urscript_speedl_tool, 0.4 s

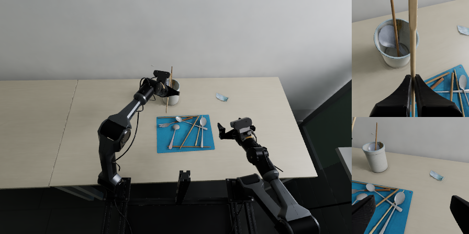R 272 801 440, -23 44 87, 97 -1 26, 100. L -22 830 640, 31 81 50, 94 -16 -31, 4. Camera 1046, 2 86 51, 100 -2 0

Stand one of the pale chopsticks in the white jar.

speedl(in_tool([0.000, 0.000, 0.000, 0.00, 0.00, 0.00]), a=5) # right
rq_move(0) # right
speedl(in_tool([0.159, -0.032, -0.013, 0.03, 0.67, 0.12]), a=5) # left
rq_move(255) # left
